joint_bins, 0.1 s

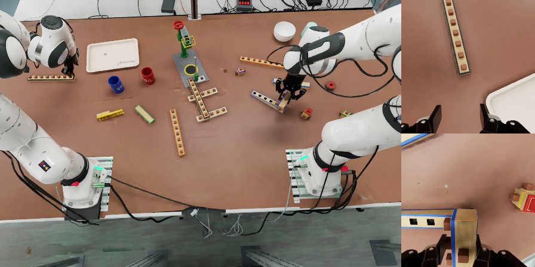R joints 1 -7 14 -159 15 138 41, 300 -419 87, -25 8 -96, -62 -78 10, 43. L joints -43 9 50 -143 27 159 -94, 516 615 125, 20 31 -93, 96 -26 12, 57. Camera -257 11 1030, 39 -1 -92, -5 -100 -1

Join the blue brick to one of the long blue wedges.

128 128 128 128 128 128 128 8 143 134 117 135 116 125 139 164
